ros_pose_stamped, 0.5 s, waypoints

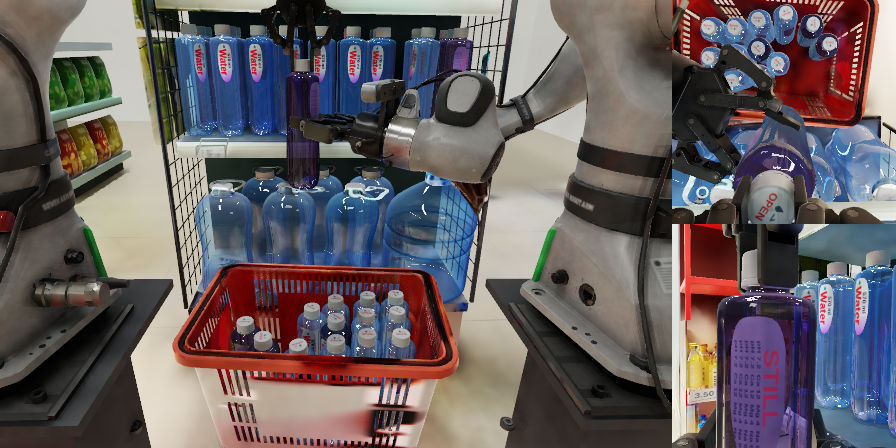R 379 38 606, 48 87 11, 88 -48 0, 58. L 378 38 703, 1 0 -100, 0 100 0, 30. Camera -424 -1 735, 92 -3 -39, -3 -100 1
right_pose: {position: {x: 0.3790, y: 0.0383, z: 0.6062}, orientation: {x: -0.575, y: -0.341, z: -0.639, w: 0.380}}
right_gripper: {position: 0.0578}
left_pose: {position: {x: 0.3780, y: 0.0376, z: 0.7032}, orientation: {x: -0.001, y: 1.000, z: 0.000, w: 0.004}}
left_gripper: {position: 0.0305}

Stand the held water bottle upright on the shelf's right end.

right_pose: {position: {x: 0.3814, y: 0.0261, z: 0.6104}, orientation: {x: -0.582, y: -0.331, z: -0.643, w: 0.371}}
right_gripper: {position: 0.0174}
left_pose: {position: {x: 0.3769, y: 0.0359, z: 0.7309}, orientation: {x: -0.001, y: 1.000, z: 0.000, w: 0.000}}
left_gripper: {position: 0.0723}
